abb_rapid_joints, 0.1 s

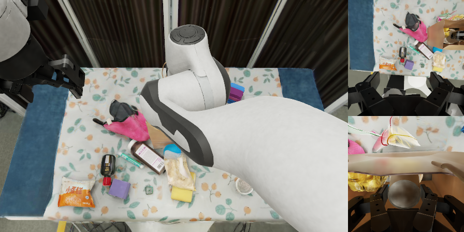R joints 15 12 9 -120 -1 128 -30, 509 -28 173, -7 -1 -100, 15 -99 0, 54. L joints 0 -27 -3 -120 -2 93 -56, 404 221 464, 0 -1 -100, 14 -99 0, 85. Camera 200 -25 860, 40 4 -92, 6 -100 -2
T_ROB_R: MoveAbsJ [14.6,11.6,8.9,-120.5,-0.8,128.4,-29.5], vmax, fine, tool0;
T_ROB_R: g_MoveTo 53.9;
T_ROB_L: MoveAbsJ [-0.1,-26.9,-3.2,-119.6,-1.7,92.5,-55.7], vmax, fine, tool0;
T_ROB_L: g_MoveTo 84.8;

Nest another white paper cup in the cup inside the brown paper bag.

T_ROB_R: MoveAbsJ [14.6,11.5,8.9,-120.4,-0.9,128.2,-29.3], vmax, fine, tool0;
T_ROB_R: g_MoveTo 55.0;
T_ROB_L: g_MoveTo 84.7;
